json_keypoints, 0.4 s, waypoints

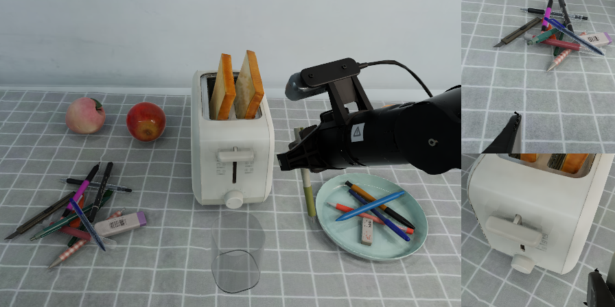R 405 -82 183, 64 34 -69, 45 -89 -1, 10. L 167 280 122, 89 -9 -45, -5 -99 11, 100. Camera 16 29 525, 74 -3 -67, -1 -100 3
{"right": {"points": [327.3, -122.1, 265.7, 397.7, -68.2, 183.5, 411.5, -95.1, 183.2]}, "left": {"points": [60.1, 291.2, 175.8, 163.8, 220.4, 128.6, 169.9, 339.3, 115.7]}}

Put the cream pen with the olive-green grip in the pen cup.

{"right": {"points": [290.7, -84.5, 287.9, 377.0, -8.2, 251.9, 390.5, -30.3, 247.0]}, "left": {"points": [60.1, 291.1, 175.8, 163.8, 220.3, 128.7, 169.9, 339.3, 115.7]}}
